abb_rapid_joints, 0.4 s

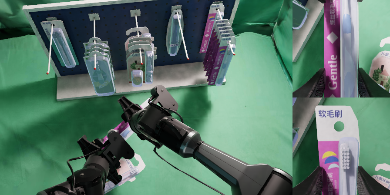R joints 50 111 -94 -14 50 101, 338 51 156, 41 25 -88, -62 -62 -47, 40. L joints -58 79 -45 53 48 -35, 262 130 149, 67 -4 -74, -60 -62 -51, 39. Camera -8 4 908, 49 2 -87, 0 -100 -2
T_ROB_R: MoveAbsJ [49.5,111.4,-94.0,-13.9,50.4,100.9], vmax, fine, tool0;
T_ROB_R: g_MoveTo 40.0;
T_ROB_L: MoveAbsJ [-58.3,79.2,-44.6,52.9,47.9,-35.3], vmax, fine, tool0;
T_ROB_L: g_MoveTo 39.5;

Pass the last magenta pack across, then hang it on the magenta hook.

T_ROB_R: MoveAbsJ [49.5,111.2,-93.1,-13.5,49.2,100.5], vmax, fine, tool0;
T_ROB_R: g_MoveTo 28.1;
T_ROB_L: MoveAbsJ [-58.3,79.1,-44.5,52.8,47.6,-35.1], vmax, fine, tool0;
T_ROB_L: g_MoveTo 28.1;
